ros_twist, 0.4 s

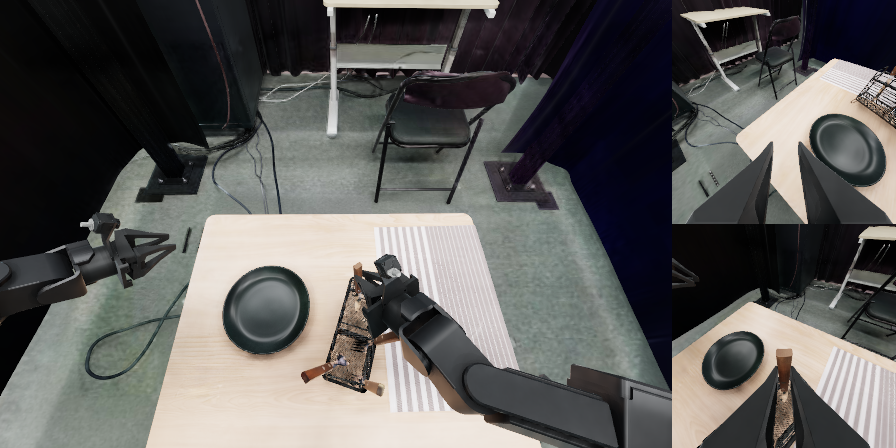R 379 -25 224, 71 50 -49, 55 -83 -5, 13. L 459 370 203, 59 -66 -47, -74 -67 0, 28. Base. Camera 217 25 701, 50 0 -87, 0 -100 0

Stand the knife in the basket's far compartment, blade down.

right_twist: {linear: {x: 0.015, y: 0.009, z: -0.009}, angular: {x: -0.05, y: 0.06, z: 0.01}}
right_gripper: {position: 0.000}
left_twist: {linear: {x: 0.000, y: 0.000, z: 0.000}, angular: {x: 0.00, y: 0.00, z: 0.00}}
left_gripper: {position: 0.029}
cmd_vel: {linear: {x: 0.000, y: 0.000}, angular: {z: 0.000}}
